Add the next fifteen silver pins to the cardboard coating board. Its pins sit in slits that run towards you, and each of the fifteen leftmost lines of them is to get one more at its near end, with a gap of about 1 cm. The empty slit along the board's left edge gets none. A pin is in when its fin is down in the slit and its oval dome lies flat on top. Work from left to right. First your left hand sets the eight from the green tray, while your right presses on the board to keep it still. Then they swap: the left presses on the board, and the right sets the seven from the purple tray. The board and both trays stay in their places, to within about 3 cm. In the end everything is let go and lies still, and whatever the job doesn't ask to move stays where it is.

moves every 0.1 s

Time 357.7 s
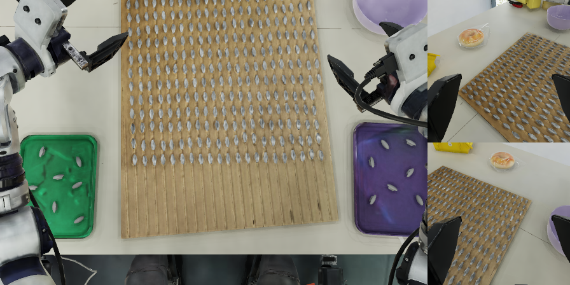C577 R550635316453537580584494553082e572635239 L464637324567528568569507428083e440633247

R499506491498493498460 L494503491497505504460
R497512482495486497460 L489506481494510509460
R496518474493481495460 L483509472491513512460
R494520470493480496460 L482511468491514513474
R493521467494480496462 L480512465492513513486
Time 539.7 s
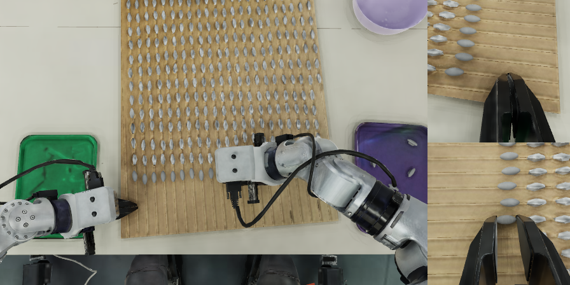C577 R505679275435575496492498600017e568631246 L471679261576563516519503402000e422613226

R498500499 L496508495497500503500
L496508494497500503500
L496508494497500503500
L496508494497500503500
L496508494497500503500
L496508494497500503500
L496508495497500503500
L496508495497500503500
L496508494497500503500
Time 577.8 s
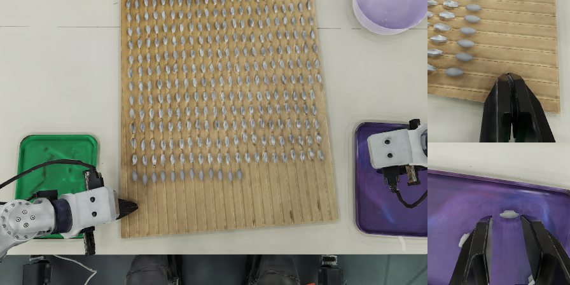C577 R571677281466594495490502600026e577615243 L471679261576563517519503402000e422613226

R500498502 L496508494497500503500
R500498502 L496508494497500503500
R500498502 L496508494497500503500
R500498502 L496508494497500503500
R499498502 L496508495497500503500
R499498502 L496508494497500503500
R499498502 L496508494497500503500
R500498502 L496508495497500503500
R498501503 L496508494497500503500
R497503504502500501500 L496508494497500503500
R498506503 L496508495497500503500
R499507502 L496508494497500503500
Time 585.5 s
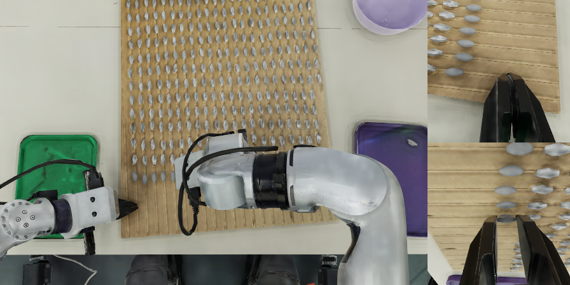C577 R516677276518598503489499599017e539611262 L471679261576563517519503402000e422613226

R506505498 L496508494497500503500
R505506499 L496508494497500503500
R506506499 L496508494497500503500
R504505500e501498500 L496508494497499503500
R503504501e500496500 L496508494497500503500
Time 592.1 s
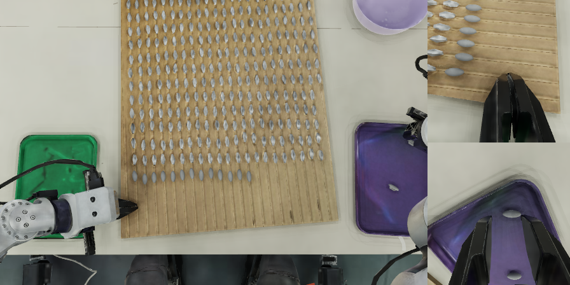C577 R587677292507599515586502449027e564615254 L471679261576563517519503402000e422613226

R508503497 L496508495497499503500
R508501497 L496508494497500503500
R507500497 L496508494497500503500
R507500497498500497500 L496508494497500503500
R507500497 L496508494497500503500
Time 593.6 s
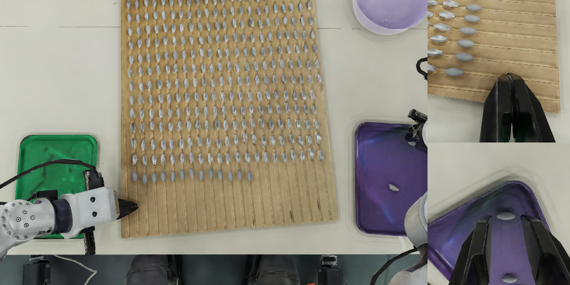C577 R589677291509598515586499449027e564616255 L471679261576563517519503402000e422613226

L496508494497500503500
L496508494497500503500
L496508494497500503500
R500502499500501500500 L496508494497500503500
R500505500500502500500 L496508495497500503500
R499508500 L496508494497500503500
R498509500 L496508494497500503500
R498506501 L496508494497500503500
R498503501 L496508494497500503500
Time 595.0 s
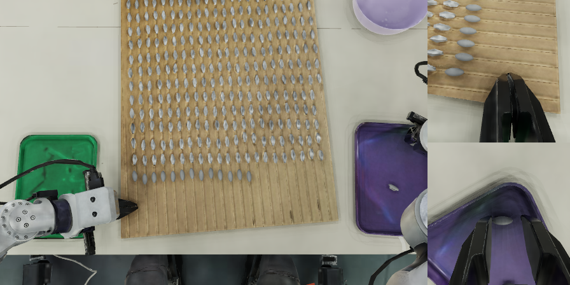C577 R589680291511598514585498448027e563617255 L471679261576563517519503402000e422613226

R498501501 L496508494497500502500
R498501500 L496508494497500503500
R498501500 L496508494497500503500
R498501501 L496508494496500503500
R498501501 L496508494496500503500
R498501501 L496508494496500503500
R498501500 L496508495497499503500
R497500501 L496508495497499503500
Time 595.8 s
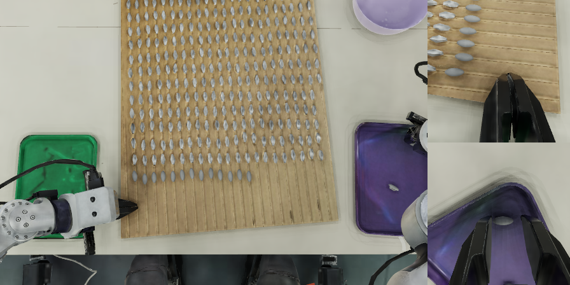C577 R589680291511598515585498448027e563617255 L471679261576563516519503402000e422613226

R495498501 L496508494497499503500
R496498501 L496508494497499503500
R496499501 L496508494497499503500
R497501501 L496508495497500503500
R497502501 L496508495497500503500
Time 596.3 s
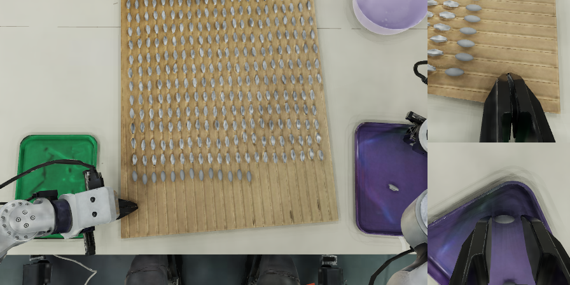C577 R589679291511598514585498448027e563617255 L471679261576563517519503402000e422613226

R497502501 L496508494496500503500
R498502501 L496508494496500503500
R498501501 L496508495497500503500
R498501501 L496508495497499503500
R498501501 L496508495497499503500
R498501501 L496508494497500503500
R498501501 L496508494497500503500
R498501500 L496508494497500503500
R498501500 L496508494497500503500
R498501500 L496508494497500503500
R498501500 L496508494497500503500
R498501500 L496508494497500503500
L496508494497500503500
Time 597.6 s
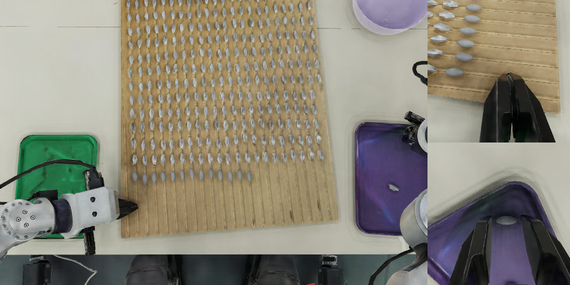C577 R588680291510598515585499448027e563617255 L471679261576563517519503402000e422613226

L496508494497500502500
L496508494497500503500
R499500500500500500484 L496508495497500503500
R500500500500500500484 L496508494496500503500
R500500500500500500491 L496508494496500503500
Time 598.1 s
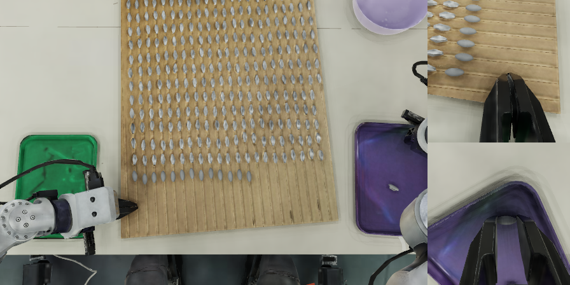C577 R588680291510598515585499448017e563617255 L471679261576563517519503402000e422613226

R499500500500500500494 L496508494497499503500
R499500500500500500494 L496508495497499503500
R500500500500500500494 L496508495497499503500
R500493500500500500504 L496508494496500503500
R499486500 L496508494496500503500
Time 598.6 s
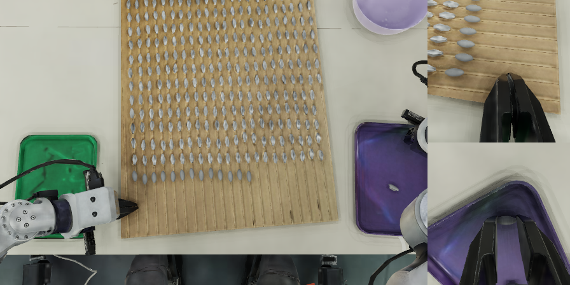C577 R588679291509598515585500448017e564617253 L472679261576563517519503402000e422613226

R495485499502492499500 L496508494497500503500
R493488496504484497500 L495508495497499503500
R482491499508478498500e545506458 L495508495497499503500
R464487512512473500500 L496508494497499503500
R466483516513474501500 L496508494497499503500
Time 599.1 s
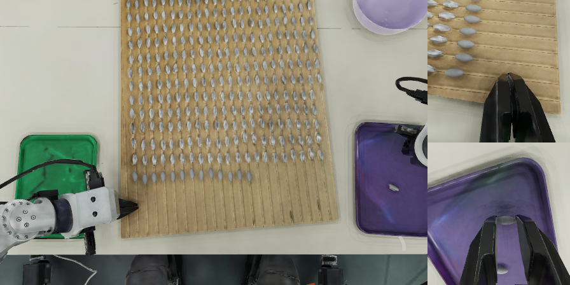C577 R585677287510598519595497469017e577617242 L472679261576563517519503402000e422613226

R472487508511475500500 L495508494497499503500
R473491503509476500500 L495508494496500503500
R474492502509476500500e508505485 L495508494496500503500
R473492502509476501500e506507487 L495508494496500503500
R474490503510476501500 L495508495497499503500
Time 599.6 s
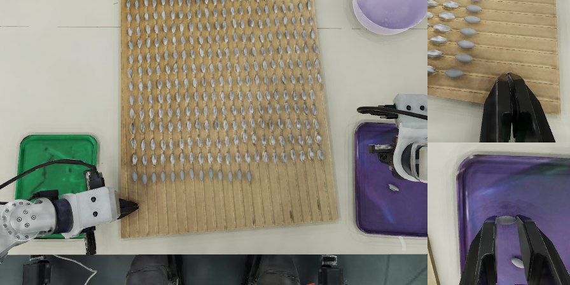C577 R573676286499596529600499504017e581618235 L472679261576563517519503402000e422613226

R473488504511476501500 L495508495497499503500
R473490503511477501500 L495508495497499503500
R472492502510477502500 L495508494496500503500
R472492501510476502500 L495508494496500503500
R472492501510476502500 L495508494497499503500
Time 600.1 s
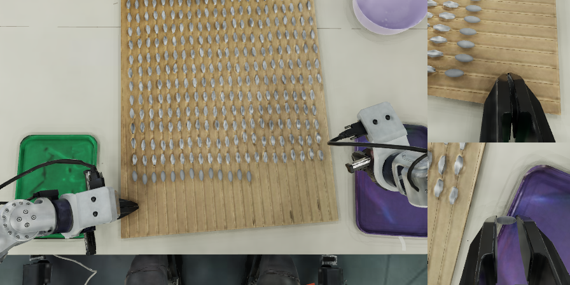C577 R562675284485592537593500538017e583617231 L472679261576563517519503402000e422613226

R472493499509476502500 L495508495497499503500
R471494499508477503500 L495508495497499503500
R472495498508477503500 L495508494496500503500
R472496498508477504500 L495508494496500503500
R473496498508476504500 L495508494497499503500
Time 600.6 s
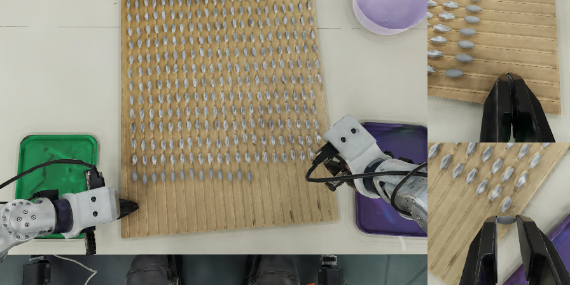C577 R549674282467587536575501566017e583617230 L472679261576563516519503402000e422613227

R473495498507476504500 L495508495497499503500
R473496498507476504500 L495508494497499503500
R473496497506476505500 L495508494497499503500
R473496498506476506500 L495508494497500503500
R474496499506476506500 L495508494496500503500
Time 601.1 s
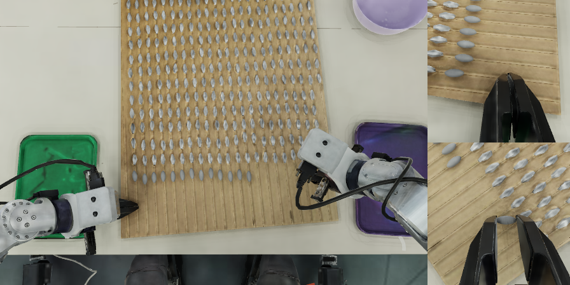C577 R537674279449582526547502588017e582619231 L472679261576563517519503402000e422613226

R476497499505477506500 L495508494496500503500
R478497499505477506500 L495508494497499503500
R479497499504477506500 L495508495497499503500
R481497499504477506500 L495508494497499503500
R483497499504478505500 L495508494496499503500
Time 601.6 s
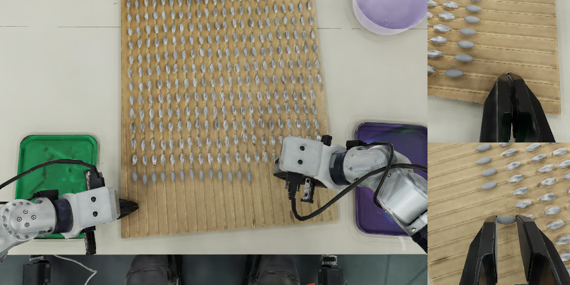C577 R527674278435575508515502599017e580623235 L472679261576563517519503402000e422613227

R489498500503484504500 L495508494497499503500
R491498501503486503500 L495508494496499503500
R492498501502487504500 L495508494497500503500
R490497501502486504500 L495508494496500503500
R494497502502490503500 L495508494497499503500
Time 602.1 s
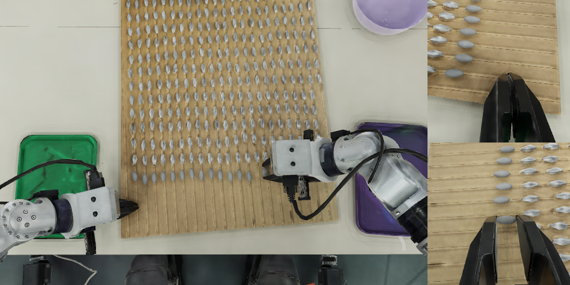C577 R523675276430572495494501600017e576627239 L472679261576563517519503402000e422613226

R496499503502495502500 L495508495497499503500
R497502503 L495508494497499503500
R495503503 L495508494496500503500
R496501503 L495508494496500503500
R498499502 L495508494496499503500
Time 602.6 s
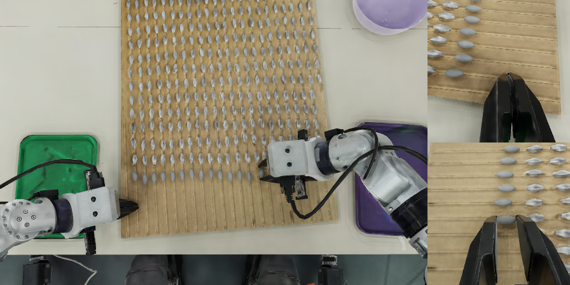C577 R522677276430571492490502600017e575628240 L472679261576563516519503402000e422613227

R499497503 L495508495497499503500
R498496503 L495508495497499503500
R498496503 L495508494497499503500
R498496503 L495508494497499503500
R498496503 L495508494496499503500
R498496503 L495508494496500503500
R498496503 L495508494496500503500
R498496503 L495508494497499503500
R498496503 L495508495497499503500
R499497502 L495508495497499503500
R499498500 L495508494496499503500
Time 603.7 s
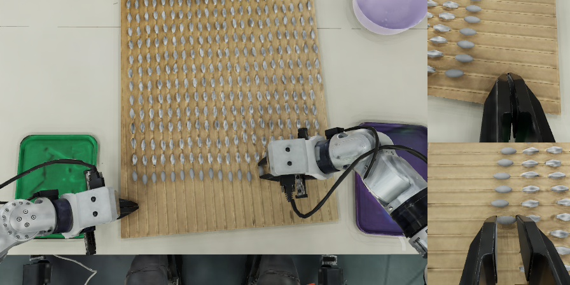C577 R522676277430571493491500600017e575628240 L472679261576563516519503402000e422613227

L495508494497499503500
L495508494497499503500
L495508494497499503500
L495508494496499503500
R501503499 L495508494496500503500
R501506497 L495508494496500503500
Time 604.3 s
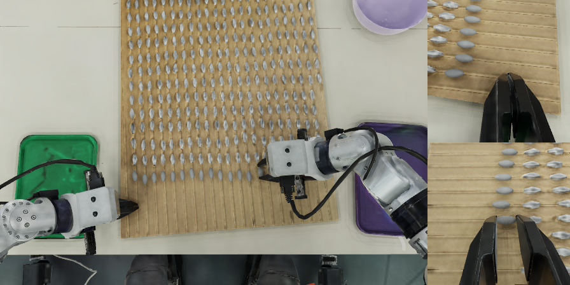C577 R522677276430571493491500600017e575628240 L472679261576563517519503402000e422613226

R500507496 L495508495497499503500
R500506497 L495508495497499503500
R498505497 L495508495497499503500
R497505497 L495508494496499503500
R498505498 L495508494496499503500
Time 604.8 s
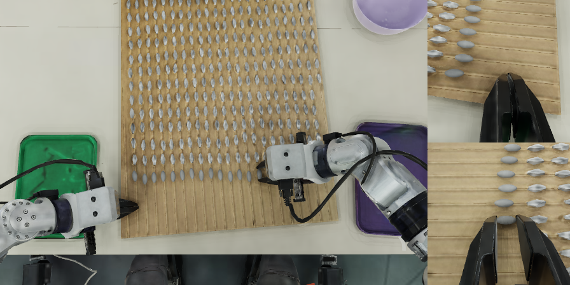C577 R521678276429571494491499600017e575629239 L472679261576563516519503402000e422613227

R499505499 L495508494496499503500
R499504499 L495508494497499503500
R500505499 L495508494497499503500
R500503498 L495508494497499503500
R500503499 L495508494496499503500
R500503499 L495508494497500503500
R500503499 L495508494496499503500
R500503499 L495508494496499503500
R500503499 L495508494497499503500
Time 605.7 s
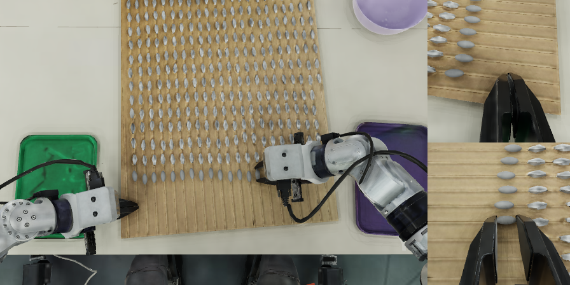C577 R521679276429570494490499600017e575630239 L472679261576563517519503402000e422613227

R500503498 L495508494497499503500
R500503499 L495508494497500503500
R500502499 L495508494496500503500
R500502499 L495508494496500503500
R500502498 L495508494497499503500
R500502498 L495508495497499503500
R500502498 L495508494497499503500
R500502499500500499514 L495508494496499503500
R500503499500500499509 L495508494496499503500
R500503497 L495508494496499503500
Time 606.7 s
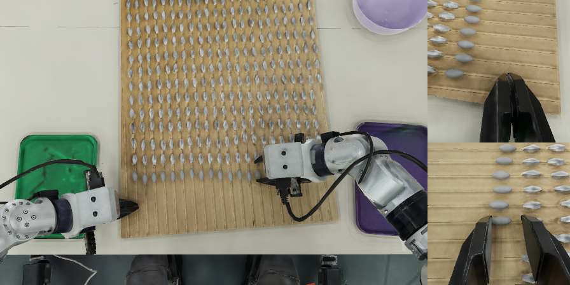C577 R521679277429571496491498600027e575630240 L472679261576563517519503402000e422613227

R501503495 L495508494497499503500
R501503495 L495508494497500503500
R501503495 L495508494497499503500
R501498495 L495508494496499503500
R501494495 L495508494496499503500
R510490496499493496500 L495508494496499503500
R519486498501487492500 L495508494497499503500
